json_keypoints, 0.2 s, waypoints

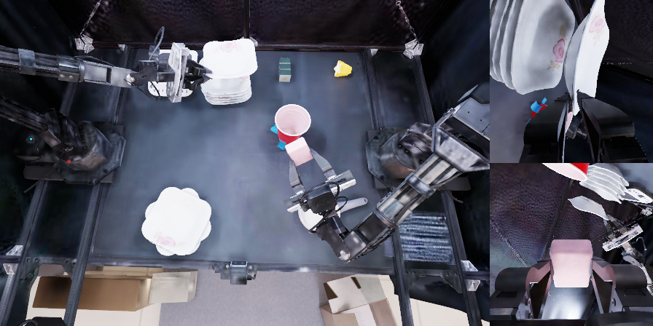R -77 -135 224, 93 38 -1, -36 86 -36, 35. L 190 102 162, 46 -74 -50, 45 -29 85, 7. Camera -314 -22 805, 35 2 -94, 3 -100 -1
{"right": {"points": [-187.9, -180.7, 225.8, -67.0, -159.2, 234.5, -86.6, -111.7, 214.5]}, "left": {"points": [134.6, 190.8, 221.5, 196.0, 98.6, 173.4, 183.8, 106.4, 150.5]}}

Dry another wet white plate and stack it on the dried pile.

{"right": {"points": [-187.8, -181.1, 225.8, -73.2, -144.2, 228.1, -80.4, -126.9, 220.8]}, "left": {"points": [138.4, 195.5, 212.0, 202.7, 106.1, 163.3, 195.3, 112.5, 145.9]}}
